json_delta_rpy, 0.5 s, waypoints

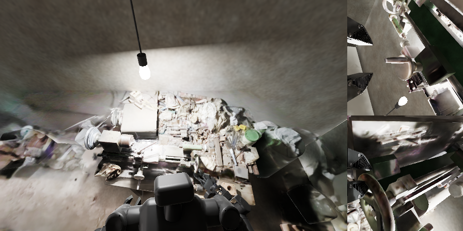R 280 -177 94, 76 61 -23, 55 -39 74, 19. L 120 227 158, 72 -53 45, 13 74 66, 51. Camera -47 -5 1161, 62 -3 -78, -6 -100 -1

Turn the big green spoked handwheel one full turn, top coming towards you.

{"right": {"position": {"x": 6.2, "y": -0.7, "z": -4.1}, "rotation": {"roll": -4.7, "pitch": -5.8, "yaw": 0.0}, "grip": 0.14}, "left": {"position": {"x": -0.1, "y": -0.2, "z": 0.0}}}
